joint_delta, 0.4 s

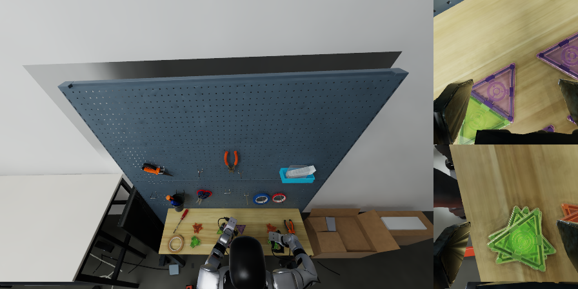R joints -25 -54 33 30 1 -7 54, 218 -223 49, 8 46 -88, 98 -19 -1, 82. L joints -31 3 -20 24 -6 43 5, 305 40 44, 55 -17 -82, -44 -89 -11, 81. Camera -51 79 1237, 69 5 -73, 3 -100 -4

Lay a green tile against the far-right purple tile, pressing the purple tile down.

R483493502566492425521501 L489490497527506481507501
